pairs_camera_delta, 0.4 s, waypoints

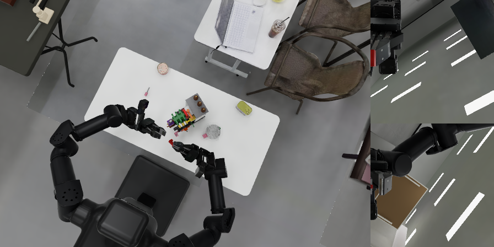R -51 109 1051, -87 -44 -22, 49 -70 -52, 4. L -122 56 1060, 83 46 -33, -48 28 -83, 37. Camera 1383, 0 -10 -100

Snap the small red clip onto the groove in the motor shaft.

R: position x=-6 y=-2 z=-4 rotation rx=+1.5 ry=-1.0 rz=-0.4 grip=-4 | L: position x=+0 y=+0 z=+0 grip=-1
